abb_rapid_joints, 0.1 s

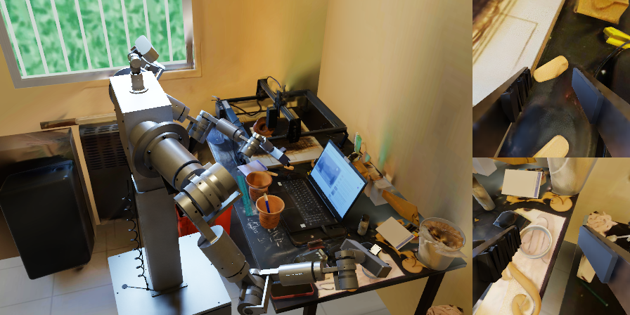R joints 110 -58 -47 -80 38 76 -45, 647 -652 144, 76 20 -62, 25 -97 0, 60. L joints 37 88 -15 -46 -10 73 -84, 686 170 49, 63 13 -77, 21 -98 1, 42. Camera -259 -1455 1356, 31 77 -56, 93 -37 0
T_ROB_R: MoveAbsJ [110.5,-58.1,-46.8,-80.0,38.4,75.6,-45.3], vmax, fine, tool0;
T_ROB_R: g_MoveTo 59.6;
T_ROB_L: MoveAbsJ [36.7,88.2,-15.5,-46.4,-10.0,73.0,-84.3], vmax, fine, tool0;
T_ROB_L: g_MoveTo 41.8;

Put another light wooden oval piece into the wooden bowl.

T_ROB_R: g_MoveTo 59.9;
T_ROB_L: MoveAbsJ [36.4,88.9,-14.9,-42.7,-10.6,70.1,-84.1], vmax, fine, tool0;
T_ROB_L: g_MoveTo 8.3;
